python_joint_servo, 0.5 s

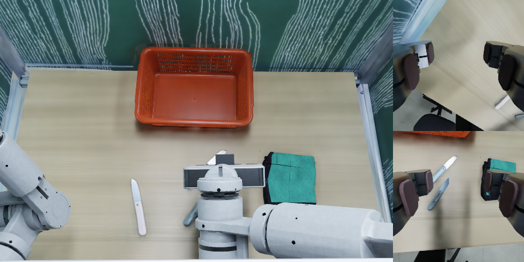R joints 69 112 -28 -103 -39 -51 -90, 394 -118 209, 35 -11 -93, -6 -99 9, 101. L joints 27 103 69 96 -131 147 0, 374 436 115, 0 1 -100, 64 -77 -1, 102. Camera 64 -37 1216, 40 0 -92, -1 -100 0
right.servo_j([1.208, 1.958, -0.488, -1.793, -0.689, -0.896, -1.575])
right.gripper.move(0.101)
left.servo_j([0.476, 1.791, 1.211, 1.678, -2.294, 2.565, 0.005])
left.gripper.move(0.102)

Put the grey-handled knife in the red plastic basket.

right.servo_j([0.725, 1.849, -0.331, -1.738, -1.023, -1.114, -1.228])
